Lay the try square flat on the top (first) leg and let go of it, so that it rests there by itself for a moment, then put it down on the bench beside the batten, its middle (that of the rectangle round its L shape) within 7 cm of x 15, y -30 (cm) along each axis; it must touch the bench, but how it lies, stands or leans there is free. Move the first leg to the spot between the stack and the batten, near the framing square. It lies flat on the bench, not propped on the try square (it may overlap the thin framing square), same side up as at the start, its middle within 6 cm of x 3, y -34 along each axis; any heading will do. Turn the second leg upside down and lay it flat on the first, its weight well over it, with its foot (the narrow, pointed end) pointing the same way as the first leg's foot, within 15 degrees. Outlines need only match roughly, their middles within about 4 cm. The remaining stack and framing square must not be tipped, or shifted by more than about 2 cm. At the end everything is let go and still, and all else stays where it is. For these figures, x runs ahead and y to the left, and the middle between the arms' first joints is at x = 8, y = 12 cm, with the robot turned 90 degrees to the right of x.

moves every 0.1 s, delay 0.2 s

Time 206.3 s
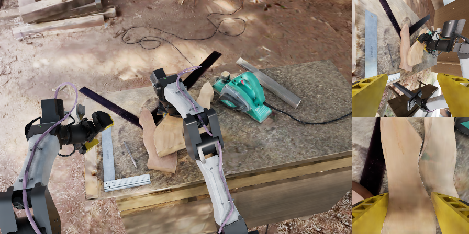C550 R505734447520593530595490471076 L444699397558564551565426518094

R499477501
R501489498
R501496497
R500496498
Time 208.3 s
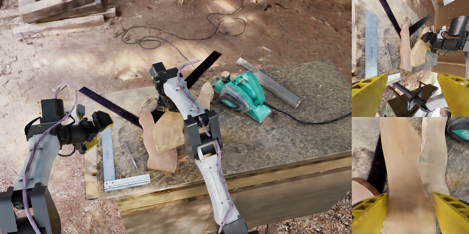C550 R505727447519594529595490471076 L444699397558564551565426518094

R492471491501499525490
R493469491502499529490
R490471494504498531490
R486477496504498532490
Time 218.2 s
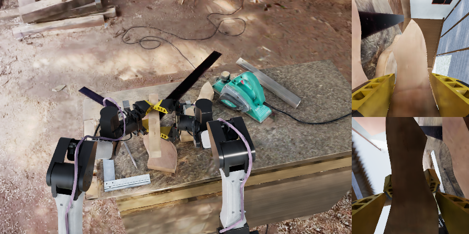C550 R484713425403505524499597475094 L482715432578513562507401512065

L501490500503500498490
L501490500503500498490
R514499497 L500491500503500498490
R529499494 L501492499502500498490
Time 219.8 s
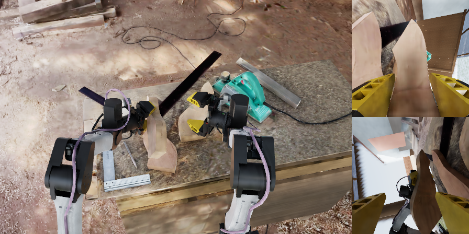C550 R517701426415512551502598480094 L480721435568540561538409517065

R504515497494504498500 L493496498498501527490
R503513497495503498500 L493495498498501528490
R503512497496503498500 L491499497497502529490
R503510497497503498500 L490504496496502530490
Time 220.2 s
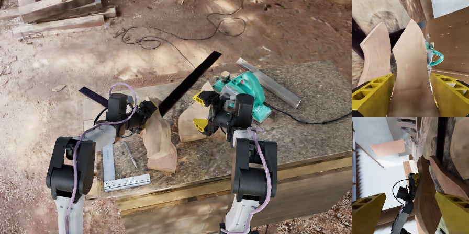C550 R519702426417515553503597478094 L479723436559553561554418519065

R503508497497502499500 L489509495494501530490
R502506497 L488515495493501531490
R501502498 L488523494491501531490
L486528493490501532490
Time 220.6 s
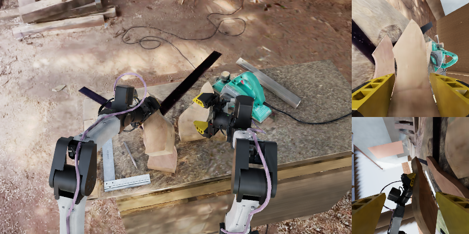C550 R520704425418517554504597475094 L479720437543566562573434518065

L485530492489500532490
L484526492489500532490
L483522492490500532490
L483520492490500533490
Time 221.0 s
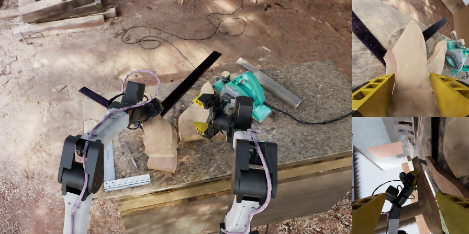C550 R520705425418518554504597474094 L478725439521578559589460522065

L482520491490500533490
L482520490489500534490
L481523488490501528490
L481524487490501521490
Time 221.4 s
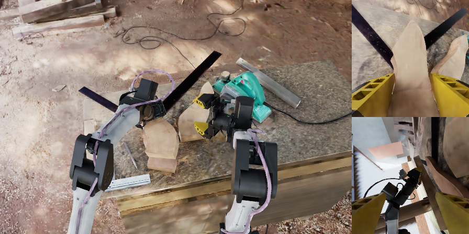C550 R520705425418518554504597474094 L478727440503582557595480524065

L480523486491501516490
L483521488492501513490
L484521489492502512490
L485524489492502511490
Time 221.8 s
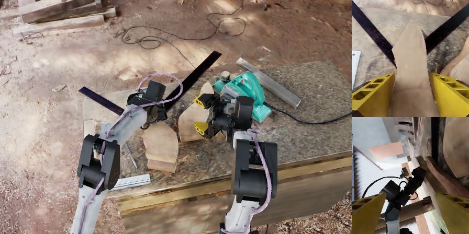C550 R520705425418518554504597474094 L477730440491583556597494524065

L486526489491502511490
L486526489491502510490
L486523489492502510490
L487518489493502509490
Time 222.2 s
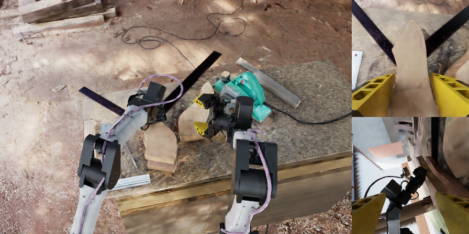C550 R520705425418518554504597474094 L476733440488583555597497525065

L488515490493502509490
L487513490493502508490
L488513490493502508490
L488513489493502508490
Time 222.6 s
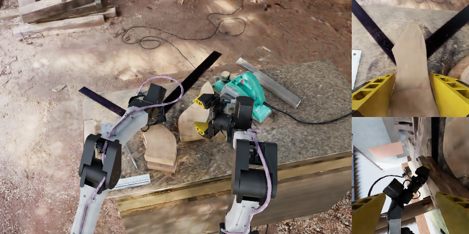C550 R520704425418518554504597474094 L476734440488583555597498525065

L490513489493502507490
L492512490493501506490
L494510491495501504490
L496507494497500502490
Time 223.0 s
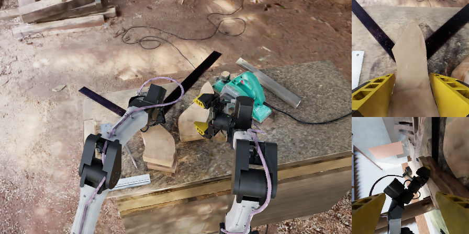C550 R520704425418518555504597475094 L474735439485584552597503523065

L498501497
L499499498
L500498499
L500498499
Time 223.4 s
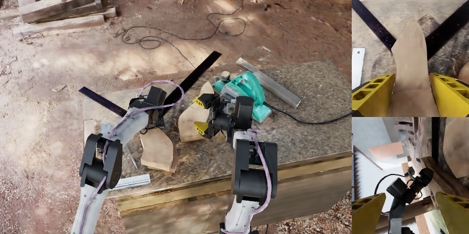C550 R520704425418518555504597475094 L473738438483585550597506522065

L500497499
L500497500
L500496500
L500496500
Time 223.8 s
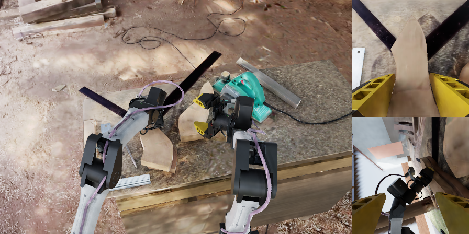C550 R520704425418518555504597475094 L473738437483585550597507522065

L500496500
L500496500
L500496500500500500530
L500496500500500500530
L500497500500500500526
L501497501
L501498502
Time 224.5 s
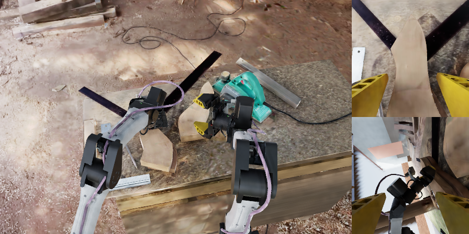C550 R520704425418518554504597475094 L473738437483585549597507522093

L501499502
L501499502
L502485495
L502471488
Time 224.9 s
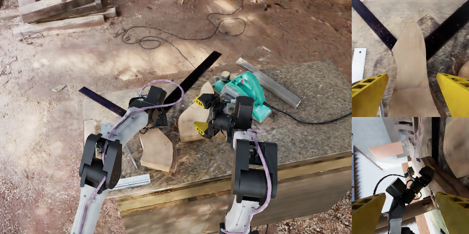C550 R520704425418518554504597475094 L473737437483585550597507522093

L503459478
L502451471
L503453464
L502465458
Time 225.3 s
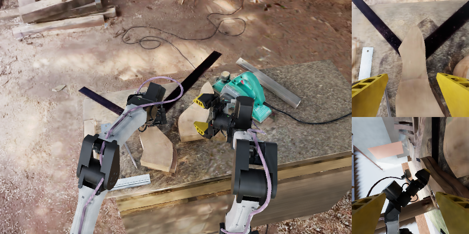C550 R520704425418518554504597475094 L473729434483585550597506523093

L500489468496499502500
L498507481495499503500
L497518491495499503500
L496521493494499504500
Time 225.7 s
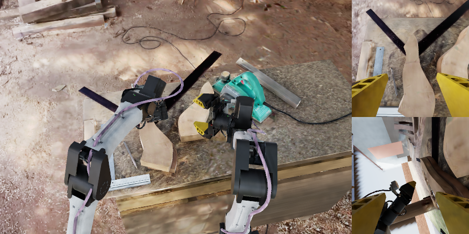C550 R520704425418518554504597475094 L474712425486583554597502522093

L497519495495500503500
L497517496496500503500
L498516497497500503500
L499512499498500502500
